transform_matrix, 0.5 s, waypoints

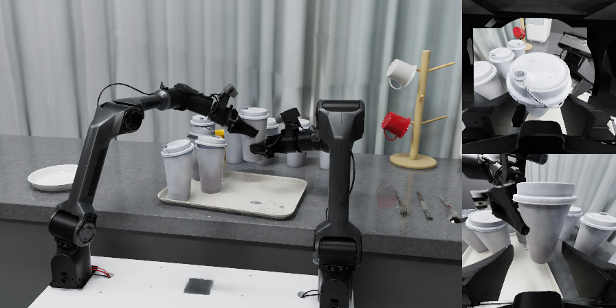R 416 -94 127, 43 88 -22, 90 -44 2, 89. L 438 -51 167, 22 -87 -45, -97 -26 3, 74. Camera -910 -228 513, 94 16 -30, 17 -99 0
right matrix: 0.080 0.900 0.429 0.416 0.201 -0.436 0.877 -0.094 0.976 0.016 -0.216 0.127; gripper: 0.089
left matrix: 0.138 -0.966 0.217 0.438 -0.427 -0.256 -0.867 -0.051 0.894 0.027 -0.448 0.167; gripper: 0.074

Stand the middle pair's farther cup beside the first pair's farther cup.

right matrix: 0.137 0.809 0.571 0.311 0.182 -0.587 0.788 -0.025 0.974 -0.004 -0.228 0.061; gripper: 0.090
left matrix: 0.274 -0.787 0.553 0.512 -0.344 -0.617 -0.708 0.066 0.898 0.004 -0.440 0.240; gripper: 0.070
